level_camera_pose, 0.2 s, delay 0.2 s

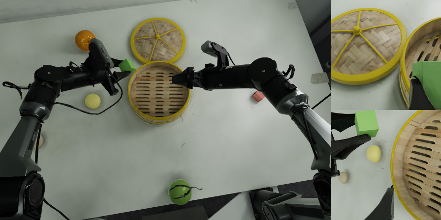R 58 573 248, -76 62 20, 65 73 22, 75. L -127 597 298, 69 57 45, 49 10 -87, 31. Camera 748, 0 96 27, 100 0 0
R515643312424562520565573522075 L468649324569557545549510413031

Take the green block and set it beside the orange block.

R495642321408539507539588527068 L473649321572556541544508411000
